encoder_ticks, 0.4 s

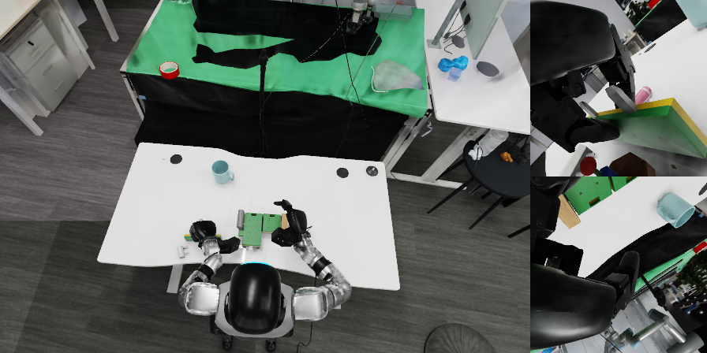R joints -23 -42 44 -3 2 11 -32, 337 -46 163, 29 78 -56, 85 6 52, 90, tips -15 31 131, -16 135 130, -48 45 63. L joints -10 24 -35 15 82 49 -14, 287 240 35, -2 48 -88, -100 -4 0, 14, tips 6 -80 129, 8 -97 128, -40 -46 63. Camera -133 -16 1255, 51 1 -86, 5 -100 2
1785,1569,2552,2012,2074,2179,1679,90,-15,31,131,-16,135,130,-48,45,63,1934,2317,1654,2214,2980,2610,1887,14,6,-80,129,8,-97,128,-40,-46,63

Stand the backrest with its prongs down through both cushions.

1782,1572,2460,1963,2265,2226,1764,54,-12,47,133,-13,122,131,-48,45,63,1948,2419,1702,2006,2926,2574,1750,0,6,-80,129,8,-97,128,-40,-46,63
